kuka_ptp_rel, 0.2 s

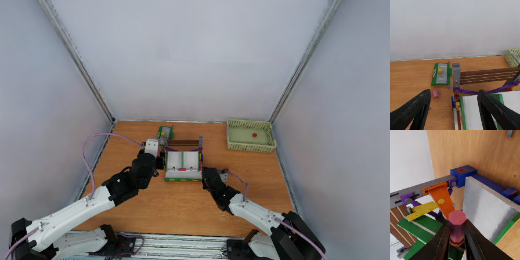R joints 42 76 34 9 19 111, 317 -100 128, 80 28 -53, -55 -2 -83, 16. L joints -47 69 57 -13 -40 -15, 328 113 294, 94 -8 -33, -9 -100 -2, 55. Camera -51 -64 895, 63 2 -77, 3 -100 0

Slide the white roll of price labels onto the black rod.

R: GRIP(0.0)
L: PTP_REL {A1 6.95, A2 -2.84, A3 -2.33, A4 -2.90, A5 3.00, A6 15.46}
L: GRIP(55.6)
